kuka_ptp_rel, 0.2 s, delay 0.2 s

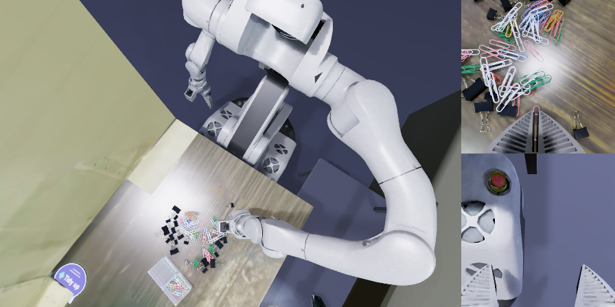R joints -114 -7 12 -117 3 -49 11, -17 -331 -233, 9 0 -100, 1 -100 0, 119. L joints -57 54 141 -120 -92 34 11, 423 149 17, 18 -25 -95, -81 -58 0, 4. Base. Camera 343 104 1047, -15 -10 -98, -55 83 0

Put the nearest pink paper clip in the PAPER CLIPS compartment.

L: PTP_REL {A1 -2.85, A2 0.16, A3 -0.82, A4 -0.26, A5 -1.60, A6 2.23, A7 -1.64}
L: GRIP(2.4)
